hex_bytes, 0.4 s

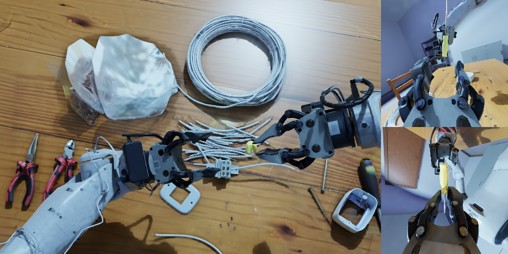R 111 707 219, -93 36 -11, 24 34 -91, 13. L 35 782 232, 87 -49 6, 22 28 -94, 54. Camera 1029, 0 94 34, 100 0 0

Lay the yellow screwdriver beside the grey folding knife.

77A7E284486B78C848FFF80F81086F77D88C84A8BD
